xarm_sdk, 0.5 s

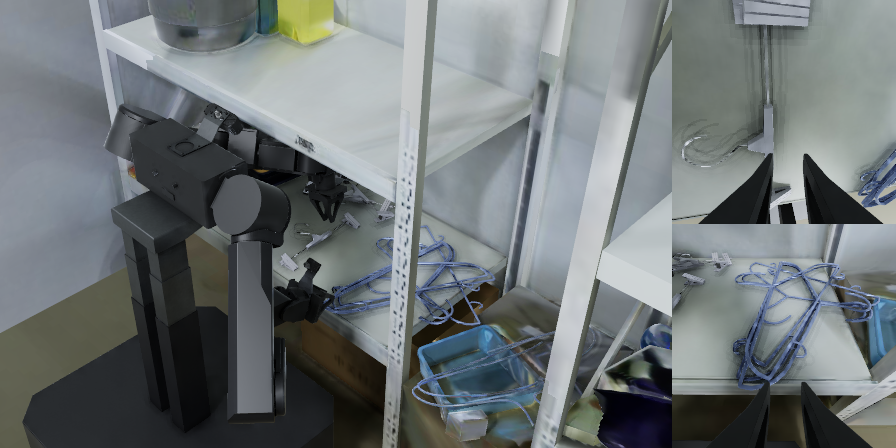R 194 -213 112, 91 2 -41, 2 -100 0, 23. L 455 49 76, -9 -20 -98, 9 -98 19, 23. Camera -833 -1286 1410, 57 57 -59, 71 -70 0
right.set_servo_cartesian([194.5, -213.4, 112.2, -180.0, -65.6, 1.0])
right.set_gripper_position(198)
left.set_servo_cartesian([455.1, 48.7, 75.8, 168.7, 5.8, 4.0])
left.set_gripper_position(193)

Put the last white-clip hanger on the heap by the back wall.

right.set_servo_cartesian([194.5, -213.3, 112.4, -179.9, -65.7, 1.0])
right.set_gripper_position(205)
left.set_servo_cartesian([458.4, 54.6, 59.2, 169.8, 5.5, 2.3])
left.set_gripper_position(200)
